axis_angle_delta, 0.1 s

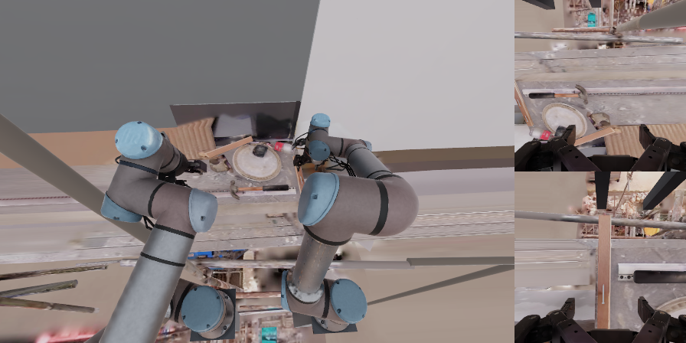R 581 -222 151, 0 0 -100, -1 100 0, 87. L 372 279 421, 45 -1 -89, 2 100 0, 88. Camera -76 61 967, 63 -3 -78, -5 -100 0

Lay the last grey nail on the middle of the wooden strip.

done
